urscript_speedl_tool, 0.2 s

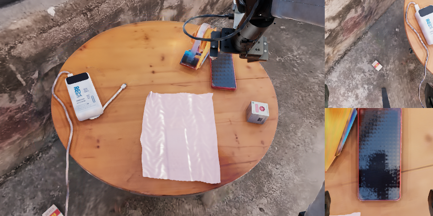R 214 426 494, 3 92 40, 100 0 -7, 98. L -403 211 227, -3 88 47, 100 0 7, 98. Camera 529, 4 81 59, 100 -5 0

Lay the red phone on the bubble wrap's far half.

speedl(in_tool([-0.009, -0.003, 0.123, -0.01, 0.01, 0.04]), a=5) # right
rq_move(0) # right
speedl(in_tool([0.000, 0.000, 0.000, 0.00, 0.00, 0.00]), a=5) # left
rq_move(0) # left
